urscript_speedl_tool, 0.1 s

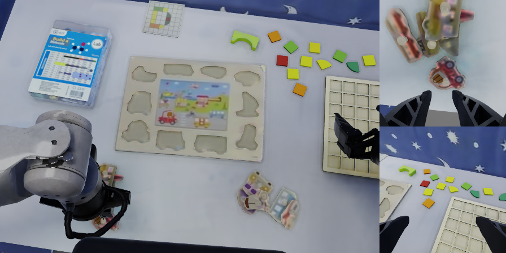R 311 662 250, -18 59 79, 98 3 20, 82. L -176 738 81, 1 98 -19, 100 -1 0, 25. Camera 794, 0 94 33, 100 0 0

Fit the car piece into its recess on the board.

speedl(in_tool([0.000, 0.000, 0.000, 0.00, 0.00, 0.00]), a=5) # right
rq_move(0) # right
speedl(in_tool([-0.007, 0.009, 0.022, -0.01, 0.01, -0.11]), a=5) # left
rq_move(179) # left
